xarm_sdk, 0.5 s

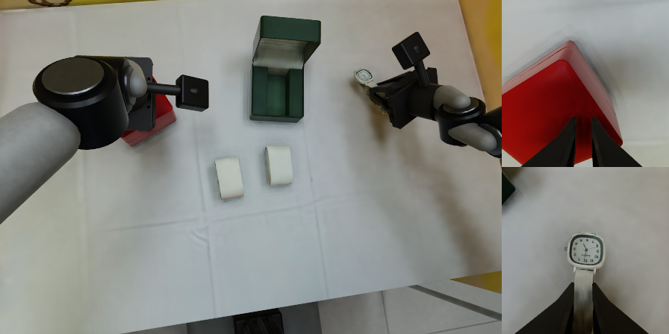R 456 -226 57, 51 28 -81, 48 -88 -1, 14. L 436 212 97, 0 0 -100, -100 10 0, 12. Camera 262 121 627, 12 -14 -98, -12 -98 13
right.set_servo_cartesian([456.1, -225.5, 57.0, -179.1, -35.4, 27.9])
right.set_gripper_position(128)
left.set_servo_cartesian([436.2, 212.4, 97.5, 179.9, 0.2, -95.6])
left.set_gripper_position(114)

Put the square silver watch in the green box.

right.set_servo_cartesian([443.0, -107.4, 96.0, -177.5, -36.5, 36.1])
right.set_gripper_position(74)
left.set_servo_cartesian([436.1, 212.4, 97.4, 179.9, 0.2, -95.6])
left.set_gripper_position(111)
